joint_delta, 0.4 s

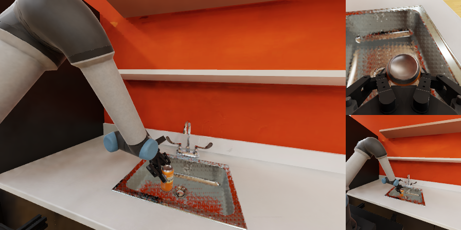R joints -196 -57 118 -156 -135 82, 509 -184 19, -13 -70 -71, -98 17 0, 53. Camera 19 -328 385, 95 26 -17, 27 -96 5

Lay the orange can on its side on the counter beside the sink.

R500452496548500500460
